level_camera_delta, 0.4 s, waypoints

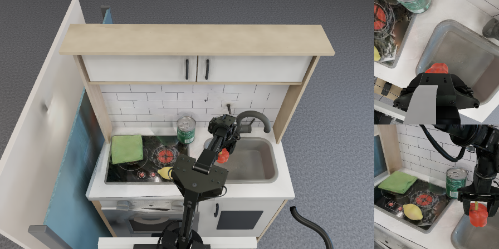R 117 767 484, -1 100 1, 88 0 48, 42. Camera 857, 1 79 61, 100 -1 0

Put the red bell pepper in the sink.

R568521505500499499493
